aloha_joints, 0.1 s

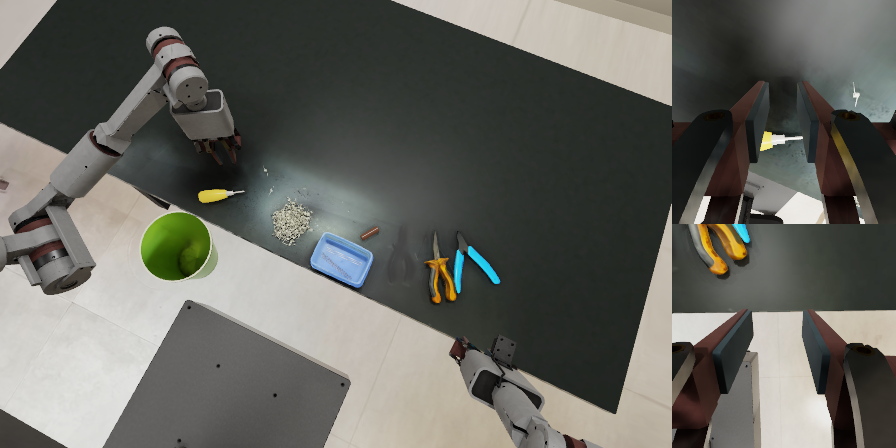R joints 113 -71 -81 -119 21 126 3, 396 -411 109, 30 -1 -95, -2 -100 1, 36. L joints -121 -105 118 -82 -5 118 -64, 546 173 57, -4 -2 -100, 52 -86 -1, 20. Camera 310 -190 831, 25 12 -96, 42 -91 0
[-2.110, -1.833, 2.052, -1.435, -0.082, 2.051, -1.124, 0.26, 1.981, -1.235, -1.418, -2.076, 0.373, 2.200, 0.053, 0.46]

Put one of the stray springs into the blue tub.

[-2.139, -1.906, 2.103, -1.320, -0.060, 1.985, -1.285, 0.25, 1.981, -1.235, -1.418, -2.076, 0.373, 2.200, 0.053, 0.46]
